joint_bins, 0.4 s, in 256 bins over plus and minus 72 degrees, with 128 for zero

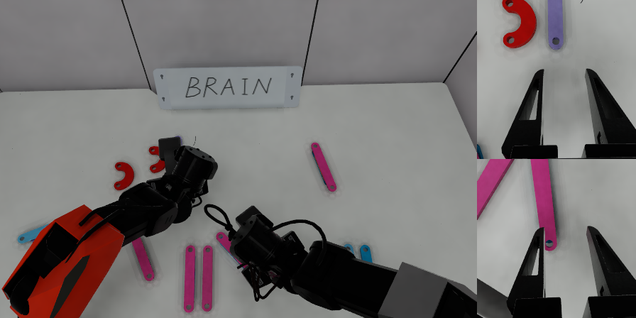R joints 54 109 -69 24 -10 18, 248 -45 80, 38 30 -88, 61 -79 -1, 36. L joints -34 122 -81 13 29 -34, 425 123 74, 71 7 -70, 10 -99 1, 36. Camera 40 -4 847, 48 0 -87, -2 -100 -1

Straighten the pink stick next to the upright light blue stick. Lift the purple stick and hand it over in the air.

129 132 122 131 130 124 90 131 131 123 126 127 133 89
